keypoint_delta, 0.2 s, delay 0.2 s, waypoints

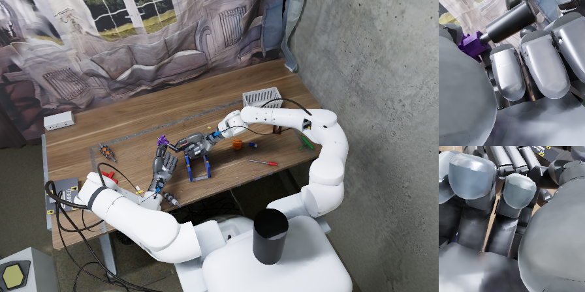R -184 1024 666, -87 -14 -47, 13 -99 7, 14, tips -45 -154 229, -45 -178 229, -8 -128 156, 13 -124 144, 20 -139 139. L -227 1012 681, 31 -78 54, 34 62 71, 25, tips -52 154 224, -51 187 224, -16 144 139, 0 148 130, 17 150 127. Camera 1238, 0 83 55, 100 0 0

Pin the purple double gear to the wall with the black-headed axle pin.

R500499500502486500499514498t500501500i500500500m500500500 L497501499507511514496488488t495493502i497508502
